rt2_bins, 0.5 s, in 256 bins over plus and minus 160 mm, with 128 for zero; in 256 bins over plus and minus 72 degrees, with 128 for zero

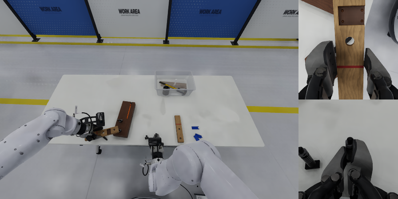R 424 -17 35, 97 7 -24, 8 -100 0, 10. L 403 297 122, 13 -45 -88, -96 -30 1, 39. Camera 174 14 808, 56 2 -83, 3 -100 -1

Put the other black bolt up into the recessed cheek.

0 127 127 124 128 128 128 255 128 128 128 128 128 128 255
